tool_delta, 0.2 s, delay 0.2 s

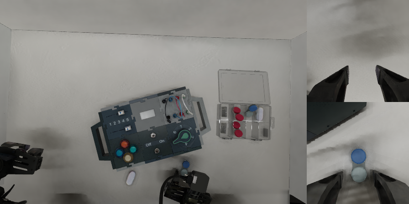R 128 613 -258, 8 94 33, 96 2 -28, 50. L -372 518 -136, -1 100 0, -96 -1 26, 39. Camera 631, 2 100 3, 100 -2 0

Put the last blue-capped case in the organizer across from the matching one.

R499500502500500499501 L500500500500500500501
